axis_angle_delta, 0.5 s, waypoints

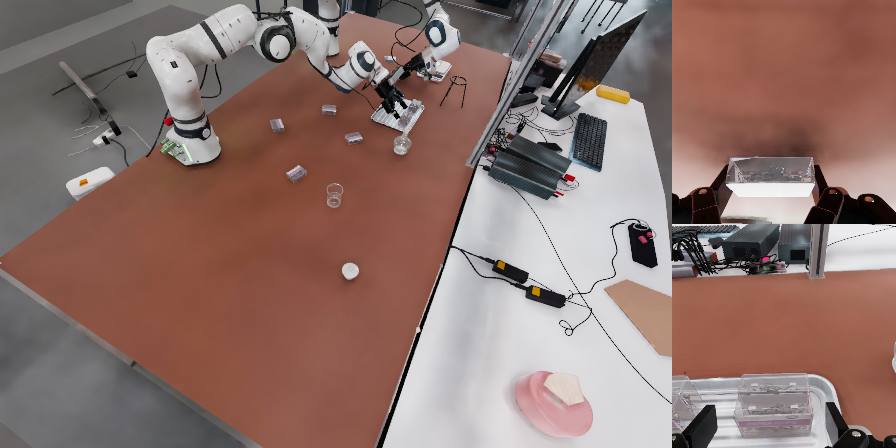R 616 109 54, 79 -2 -61, -3 -100 0, 89. L 454 480 13, -69 -12 -71, 17 -99 1, 68. Camera 860 -1152 860, -22 55 -81, 89 46 7

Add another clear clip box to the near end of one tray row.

right position: -4.1 -7.9 2.7; rotation: 0.02 0.89 -0.46 27.6; gripper: 8.9
left position: 1.3 -3.4 5.0; rotation: 0.76 -0.47 -0.45 21.3; gripper: 2.8
